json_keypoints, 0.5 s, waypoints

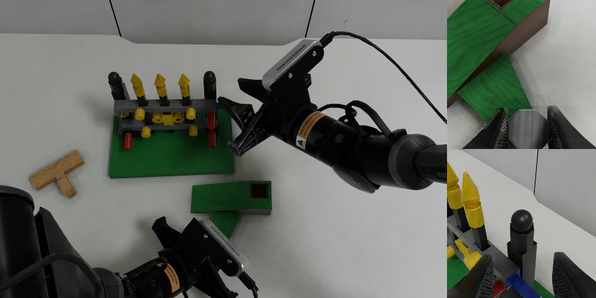R 382 -31 173, 64 70 -32, 74 -67 3, 37. L 193 -7 27, 53 -54 -65, -71 -70 0, 24. Camera 11 -14 700, 47 0 -89, 1 -100 0
{"right": {"points": [305.1, -114.2, 211.1, 361.3, -11.6, 172.2, 403.4, -49.6, 174.1]}, "left": {"points": [128.6, 58.6, 104.7, 176.9, -22.1, 27.1, 208.3, 8.7, 27.0]}}

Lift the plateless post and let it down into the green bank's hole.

{"right": {"points": [332.6, -82.9, 199.6, 389.5, 19.9, 161.8, 431.6, -18.6, 163.7]}, "left": {"points": [128.6, 58.6, 104.7, 181.4, -17.8, 27.0, 203.9, 4.3, 27.0]}}
